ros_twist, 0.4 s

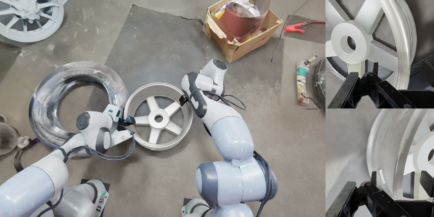R 571 -146 152, -21 27 -94, -52 78 34, 71. L 381 151 158, 21 -30 -93, -50 79 -37, 71. Camera 188 -71 1161, 31 5 -95, 17 -99 0

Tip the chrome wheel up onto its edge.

right_twist: {linear: {x: -0.003, y: 0.003, z: -0.011}, angular: {x: 0.00, y: 0.00, z: 0.00}}
right_gripper: {position: 0.070}
left_twist: {linear: {x: 0.003, y: -0.005, z: -0.012}, angular: {x: 0.00, y: 0.00, z: 0.00}}
left_gripper: {position: 0.070}
